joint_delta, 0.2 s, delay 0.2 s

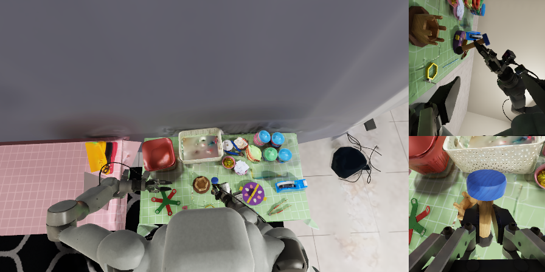R joints -93 61 2 111 33 -18 12, 299 -50 153, 61 40 -68, 29 -92 -27, 18. L joints 23 -33 69 -64 -102 41 71, 289 176 220, -4 -98 -17, 21 -17 96, 74. Camera 69 -4 1486, 36 0 -93, -4 -100 -1

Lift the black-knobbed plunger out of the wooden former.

R490568574553625336617482 L451481594522473487527499
